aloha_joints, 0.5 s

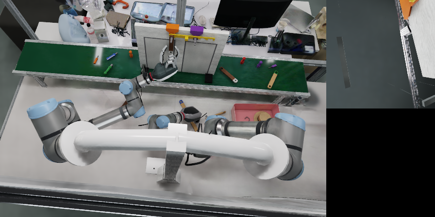R joints 16 -9 28 71 -60 1, 434 -137 10, 23 13 -97, 49 -87 0, 25, tips -36 109 199, -34 150 200, -24 122 123, -46 121 109, -64 115 91. L joints -41 -126 -105 -8 88 260, 652 39 538, 81 -3 59, -2 -100 -2, 40, tips 40 103 198, 36 157 200, 26 121 119, 47 120 105, 66 113 87. Camera -203 24 1623, 40 3 -92, 8 -100 0
[-0.717, -2.198, -1.828, -0.144, 1.542, 4.534, 0.42, 0.040, 0.103, 0.198, 0.036, 0.157, 0.200, 0.026, 0.121, 0.119, 0.047, 0.120, 0.105, 0.066, 0.113, 0.087, 0.276, -0.160, 0.491, 1.242, -1.045, 0.009, 0.26, -0.036, 0.109, 0.199, -0.034, 0.150, 0.200, -0.024, 0.122, 0.123, -0.046, 0.121, 0.109, -0.064, 0.115, 0.091]

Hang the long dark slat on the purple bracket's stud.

[-0.717, -2.198, -1.828, -0.144, 1.542, 4.534, 0.50, 0.040, 0.103, 0.198, 0.036, 0.156, 0.199, 0.026, 0.121, 0.119, 0.047, 0.120, 0.105, 0.066, 0.113, 0.087, 0.287, -0.216, 0.683, 1.111, -1.047, -0.001, 0.00, -0.036, 0.108, 0.200, -0.034, 0.149, 0.200, -0.024, 0.122, 0.123, -0.046, 0.121, 0.109, -0.064, 0.115, 0.091]
